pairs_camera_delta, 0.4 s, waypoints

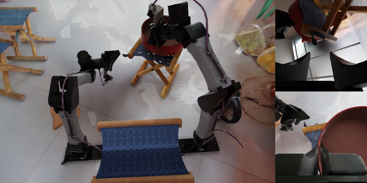R 57 -246 702, -68 -23 70, 63 -67 39, 6. L -112 -214 818, 99 -17 3, -4 -6 100, 51. Camera 850, -2 -52 -85

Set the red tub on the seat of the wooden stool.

R: position x=-11 y=+15 z=+20 rotation rx=-2.0 ry=-0.4 rz=-1.9 grip=-6 | L: grip=+1
